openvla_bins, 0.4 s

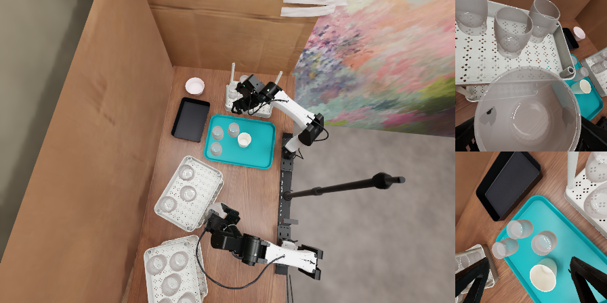R 60 -224 1159, -51 18 84, 73 -42 54, 82. L -38 250 920, -42 -41 81, 57 -82 -12, 70. Camera 1310, 0 -27 -96

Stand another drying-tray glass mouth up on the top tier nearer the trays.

138 93 151 137 159 111 231 122 147 119 115 104 138 146
